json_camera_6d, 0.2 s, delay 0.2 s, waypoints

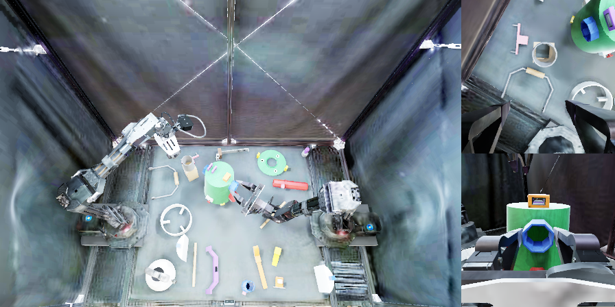R 18 142 1107, -84 -52 18, 54 -72 44, 42. L -238 -15 1035, 6 40 91, 56 75 -36, 62. Camera 1228, 1 -45 -89
{"right": {"position": [0.018, 0.142, 1.107], "rotation": [0.098, -0.465, -0.880, 0.540, -0.718, 0.439], "gripper": 0.042}, "left": {"position": [-0.238, -0.015, 1.035], "rotation": [0.829, -0.529, 0.181, 0.556, 0.748, -0.361], "gripper": 0.062}}

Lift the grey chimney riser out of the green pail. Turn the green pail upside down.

{"right": {"position": [0.016, 0.148, 1.123], "rotation": [0.066, -0.416, -0.907, 0.542, -0.748, 0.383], "gripper": 0.000}, "left": {"position": [-0.236, -0.018, 1.030], "rotation": [0.828, -0.534, 0.171, 0.558, 0.752, -0.350], "gripper": 0.063}}
